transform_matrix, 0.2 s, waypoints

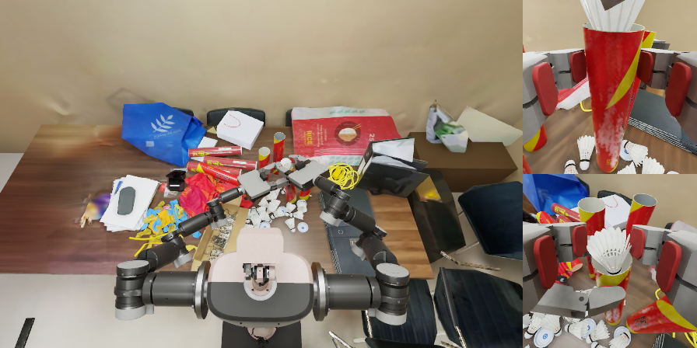R 622 -105 364, 72 44 -53, 53 -85 2, 51. L 621 -130 295, 52 -85 -12, -84 -53 11, 58. Camera -163 -5 1462, 55 1 -84, 2 -100 0
right matrix: 0.443 0.529 0.723 0.622 0.297 -0.848 0.438 -0.105 0.846 0.021 -0.533 0.364; gripper: 0.051
left matrix: 0.152 -0.843 0.515 0.621 -0.045 -0.527 -0.849 -0.130 0.987 0.106 -0.118 0.295; gripper: 0.058

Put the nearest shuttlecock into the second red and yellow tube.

right matrix: 0.443 0.529 0.723 0.622 0.297 -0.848 0.438 -0.104 0.846 0.021 -0.533 0.365; gripper: 0.075
left matrix: 0.153 -0.843 0.516 0.621 -0.045 -0.528 -0.848 -0.130 0.987 0.107 -0.119 0.295; gripper: 0.057
